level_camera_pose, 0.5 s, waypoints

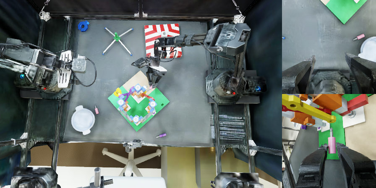R 57 855 199, -18 52 -84, -46 71 54, 13. L -273 722 216, 35 94 0, -3 0 -100, 56. Camera 935, 0 98 18, 100 0 0
R514714300482552416454571554013 L432681304535594500497500400056

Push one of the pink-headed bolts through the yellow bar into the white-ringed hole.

R512714299488555417453570553000 L432681304535594499497500400057
